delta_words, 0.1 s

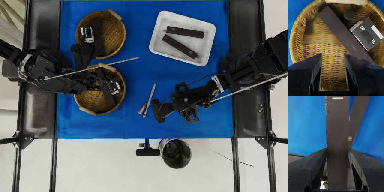R 187 802 72, 32 94 9, -29 0 96, 26. L -206 765 169, 8 94 33, 96 1 -29, 26. Camera 958, 1 99 12, 100 -1 0

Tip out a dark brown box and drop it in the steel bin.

R right 7 down 4 near 35 cw 4 tipright 1 close 26 L left 1 up 2 near 1 tipnear 3 ccw 5 close 1
